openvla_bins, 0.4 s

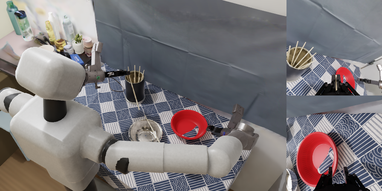R 329 173 1302, -25 6 97, 81 55 17, 26. L -72 -105 1257, 79 -12 60, 60 -5 -80, 3. Camera 1154, 0 -68 -73

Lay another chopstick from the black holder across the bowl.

128 128 128 128 128 128 97 129 165 145 91 134 121 0
